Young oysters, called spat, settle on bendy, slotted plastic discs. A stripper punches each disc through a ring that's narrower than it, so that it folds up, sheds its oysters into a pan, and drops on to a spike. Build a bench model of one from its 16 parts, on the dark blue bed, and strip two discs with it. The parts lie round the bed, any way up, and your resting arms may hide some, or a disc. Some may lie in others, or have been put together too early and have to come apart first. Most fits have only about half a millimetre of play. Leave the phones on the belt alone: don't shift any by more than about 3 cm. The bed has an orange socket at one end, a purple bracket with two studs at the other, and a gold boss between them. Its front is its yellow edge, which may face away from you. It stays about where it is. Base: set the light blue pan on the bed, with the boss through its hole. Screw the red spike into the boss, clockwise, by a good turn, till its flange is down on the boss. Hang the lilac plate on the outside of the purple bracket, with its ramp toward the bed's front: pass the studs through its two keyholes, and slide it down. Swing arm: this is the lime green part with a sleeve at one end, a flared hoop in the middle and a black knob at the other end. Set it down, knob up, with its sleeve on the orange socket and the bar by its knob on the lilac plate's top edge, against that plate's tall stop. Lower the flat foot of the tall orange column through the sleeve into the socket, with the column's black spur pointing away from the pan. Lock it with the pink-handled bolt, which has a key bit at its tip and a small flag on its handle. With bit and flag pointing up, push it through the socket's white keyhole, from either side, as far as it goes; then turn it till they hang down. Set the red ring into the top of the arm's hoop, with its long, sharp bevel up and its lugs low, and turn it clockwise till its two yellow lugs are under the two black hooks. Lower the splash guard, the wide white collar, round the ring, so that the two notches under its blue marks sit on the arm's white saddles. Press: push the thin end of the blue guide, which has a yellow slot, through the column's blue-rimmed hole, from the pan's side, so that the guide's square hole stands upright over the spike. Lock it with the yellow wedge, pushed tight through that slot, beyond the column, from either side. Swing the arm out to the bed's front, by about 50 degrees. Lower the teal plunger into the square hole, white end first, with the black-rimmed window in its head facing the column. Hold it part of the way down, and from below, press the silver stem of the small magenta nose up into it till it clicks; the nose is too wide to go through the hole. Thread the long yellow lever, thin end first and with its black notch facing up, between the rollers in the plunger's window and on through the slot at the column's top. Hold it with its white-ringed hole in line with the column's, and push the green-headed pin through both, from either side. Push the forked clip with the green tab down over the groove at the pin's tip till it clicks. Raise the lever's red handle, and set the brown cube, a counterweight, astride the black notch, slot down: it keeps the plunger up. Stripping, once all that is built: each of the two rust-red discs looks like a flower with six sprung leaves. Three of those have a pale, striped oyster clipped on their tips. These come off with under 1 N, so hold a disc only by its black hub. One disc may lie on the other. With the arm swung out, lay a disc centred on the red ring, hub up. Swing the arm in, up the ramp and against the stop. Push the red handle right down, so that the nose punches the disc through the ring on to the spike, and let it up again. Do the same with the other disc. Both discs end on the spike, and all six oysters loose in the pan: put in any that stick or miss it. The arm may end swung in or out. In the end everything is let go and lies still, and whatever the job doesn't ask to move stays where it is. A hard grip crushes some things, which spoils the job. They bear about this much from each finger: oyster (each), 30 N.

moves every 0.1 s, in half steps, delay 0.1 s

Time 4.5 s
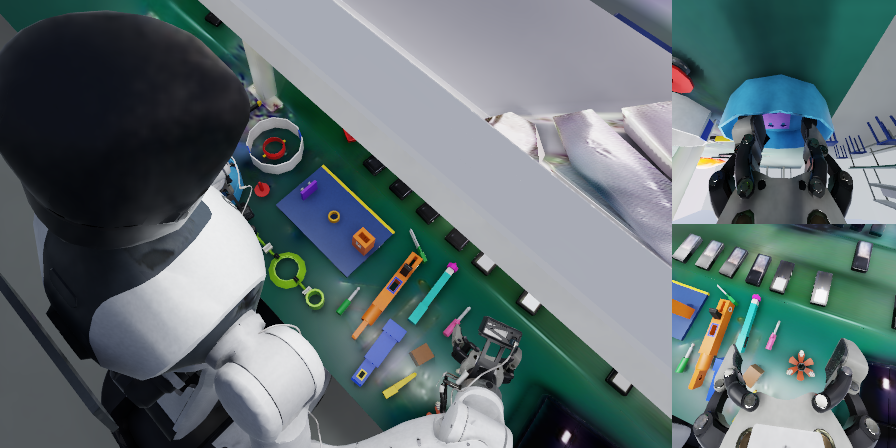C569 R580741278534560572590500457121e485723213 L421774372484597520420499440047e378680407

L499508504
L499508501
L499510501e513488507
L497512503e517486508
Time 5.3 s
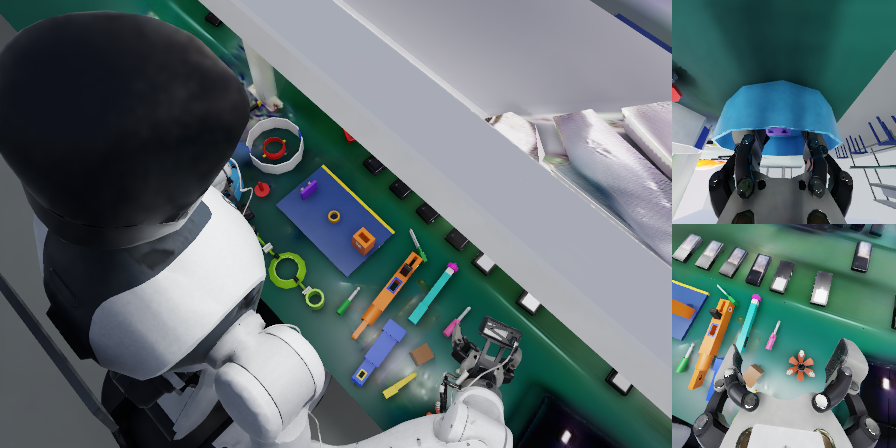C569 R580741278534560572590500457121e485723213 L421778374484597520420500440047e381678409

hold
hold
L499500499497502500460
L499500499499502499460
L499500501500500500467
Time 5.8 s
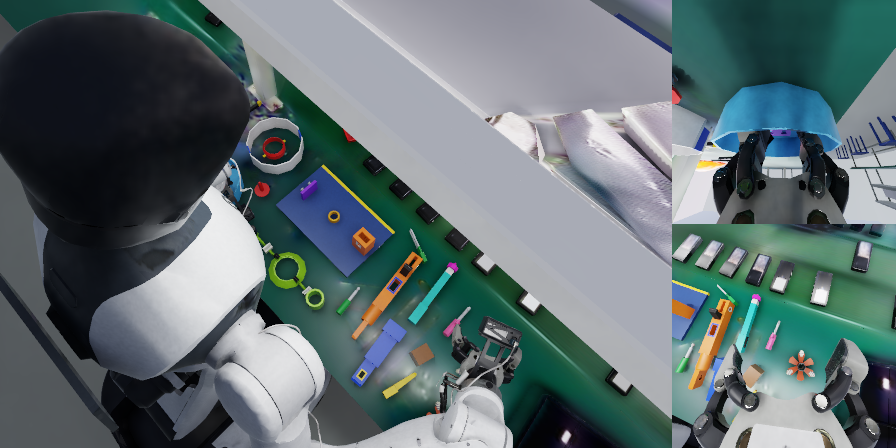C569 R580741278534560572590500457121e485723213 L421778373485597520420500441021e381678409

L500500500500500500480
L501500501500500500480
L501498501500500500480
L500482500
L500464500
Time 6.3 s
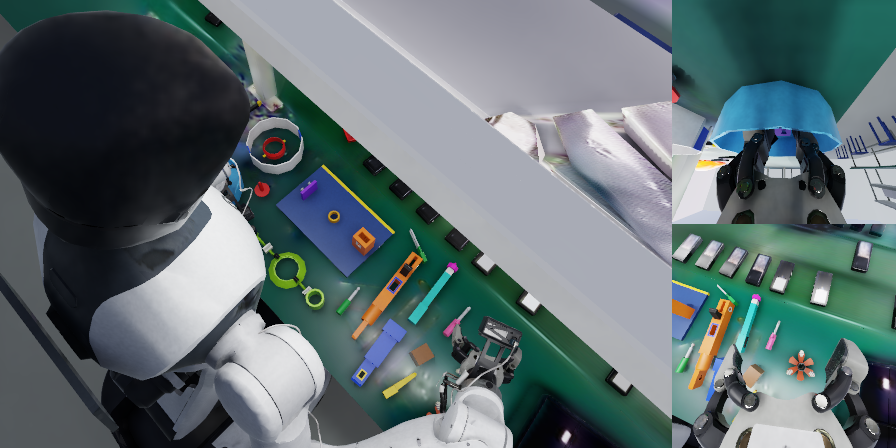C569 R580741278534560572590500457121e485723213 L420777373484597520420499440021e380677409

L503442500
L504430501
L506456503e496468504
L504486501e504482504
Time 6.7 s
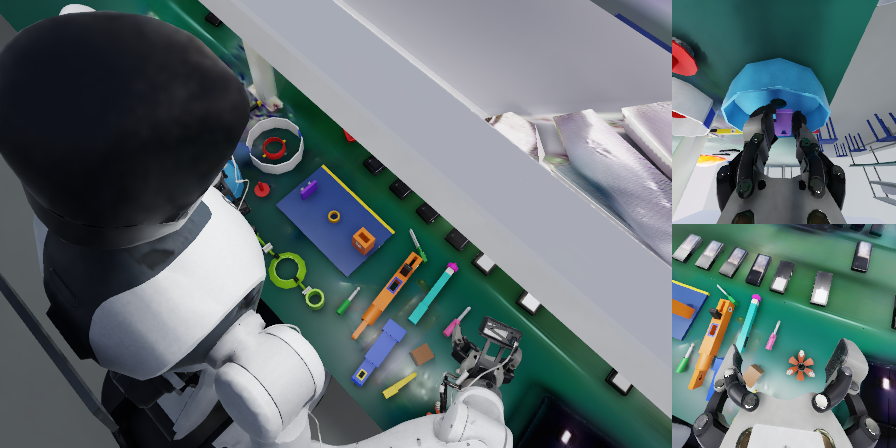C569 R580741278534560572590500457121e485723213 L420766373485597519420499440021e378673409

hold
hold
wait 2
L522482509487498491490
L543462518474498481490
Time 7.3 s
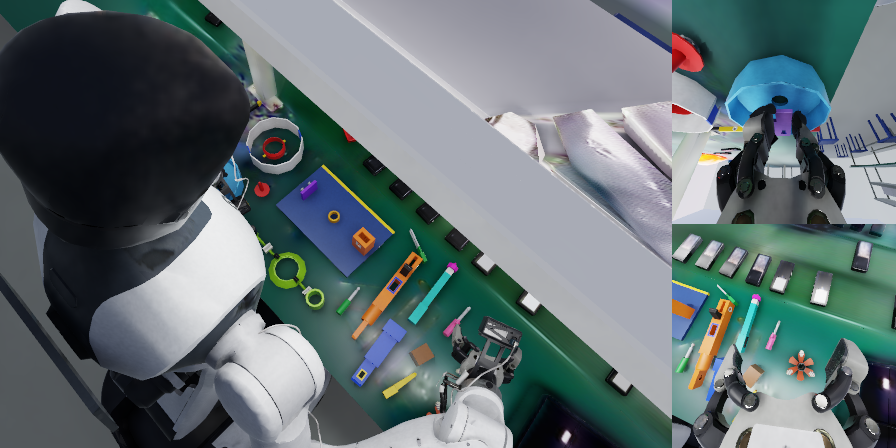C569 R580741278534560572590500457121e485723213 L421765373486598515419498441021e375669409

L556452534472496474490
L556452534472494474490
L558456535474494475490
L559458533474494475490
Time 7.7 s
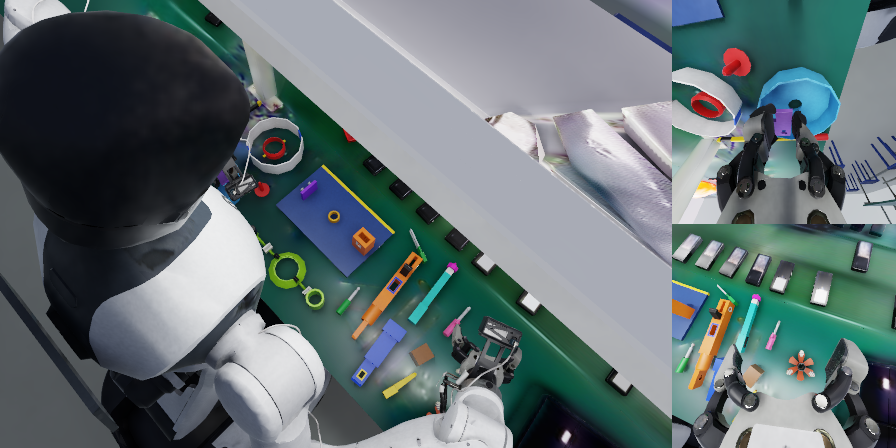C569 R580741278534560572590500457121e485723213 L433756377504600492420498440021e363662405

L559460531472494477490
L562462531472494477490
L565466530474496475490
L565468528474496475490
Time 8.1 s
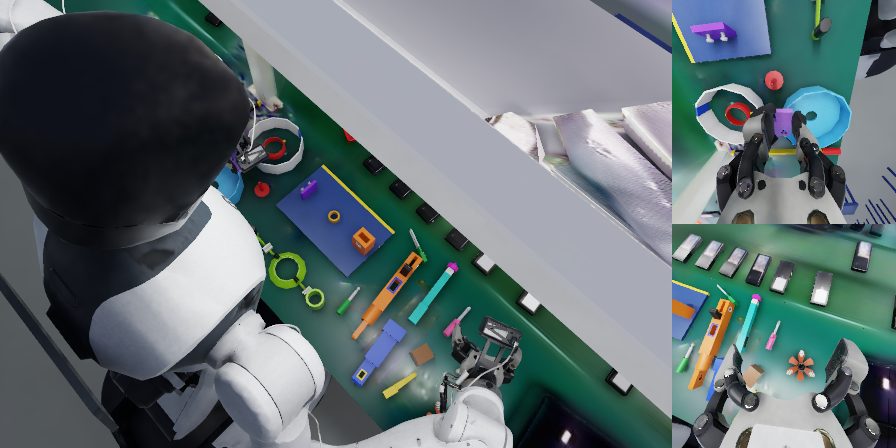C569 R580741278534560572590500457121e485723213 L446748381522593471422499438021e360660404

L564472525472496477490
L564476522472496477490
L567482519472496477490
L567486516471496475490
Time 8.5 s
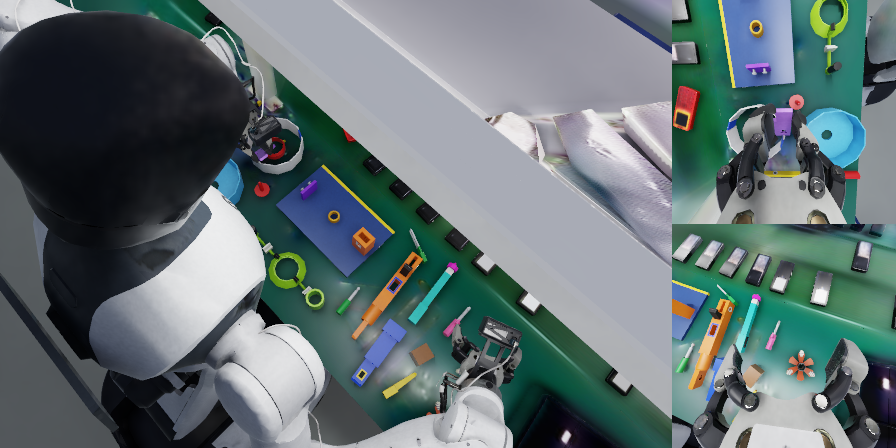C569 R580741278534560572590500457121e485723213 L461742384539579453423500436021e363661405

L537496510483498486490
L537504507484498488490
L559500501475498480490
L565516498472498477490
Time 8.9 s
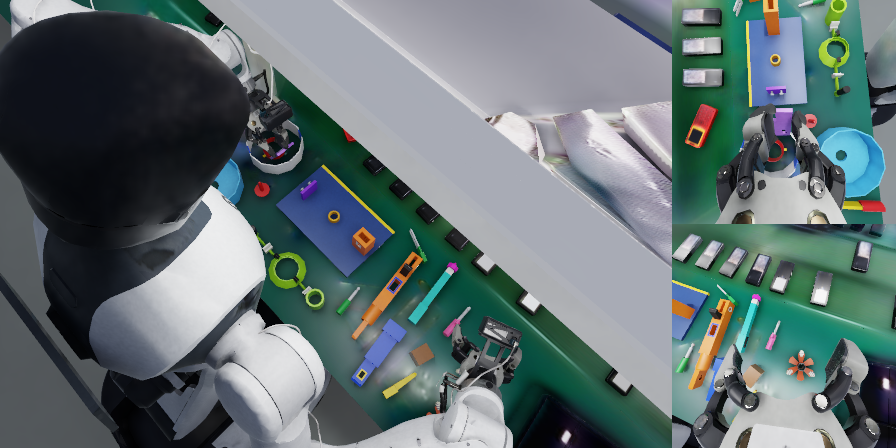C569 R580741278534560572590500457121e485723213 L472740385550564442424500435021e370666408

L559530492472498477490
L532544481472498480490
L511548477478498482490
L499546480481498488490
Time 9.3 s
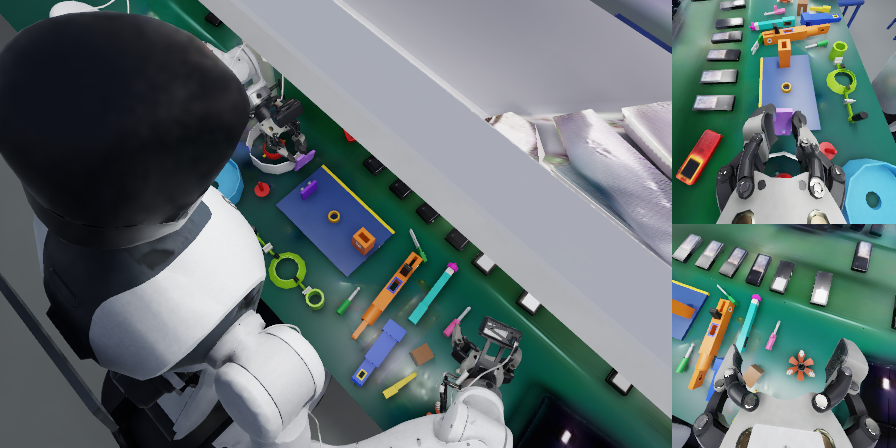C569 R580741278534560572590500457121e485723213 L480746382560543432424502435021e378674409

L500526489489498495490
L494522492493498496490
L491518492491498492490
L488522489491500492490
